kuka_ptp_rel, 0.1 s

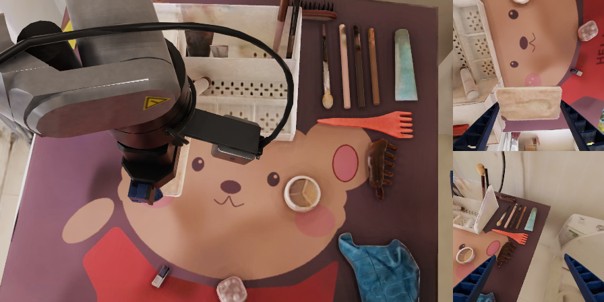R joints 18 -23 -33 -143 124 -71 71, 339 -320 170, 78 20 -59, 27 -96 4, 101. L joints -96 48 -83 -98 -83 -75 -64, 362 73 137, -2 -4 -100, -99 13 1, 86. Camera 159 -6 802, 30 0 -95, 0 -100 0

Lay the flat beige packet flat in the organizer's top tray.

L: PTP_REL {A1 -0.70, A2 -0.01, A3 -1.33, A4 -0.30, A5 0.37, A6 0.84, A7 -0.18}
L: GRIP(81.0)
